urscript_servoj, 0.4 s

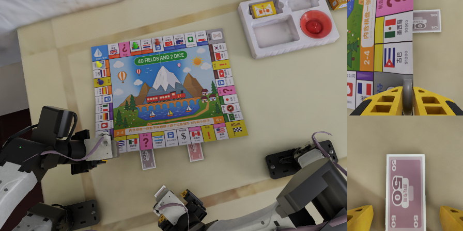R joints 108 116 69 -35 30 72, -39 36 15, 43 28 -86, 55 -83 1, 66. L joints -29 69 37 -48 27 64, 149 187 81, -5 -47 -88, -100 9 1, 9. Camera 41 -1 813, 22 -3 -98, -24 -97 -3
servoj([1.8788, 2.0165, 1.2068, -0.6166, 0.5290, 1.2564]) # right
rq_move(76) # right
servoj([-0.5020, 1.1972, 0.6531, -0.8342, 0.4647, 1.1124]) # left
rq_move(232) # left

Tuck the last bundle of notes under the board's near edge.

servoj([1.8798, 2.0290, 1.2024, -0.5994, 0.5340, 1.2570]) # right
rq_move(73) # right
rq_move(244) # left
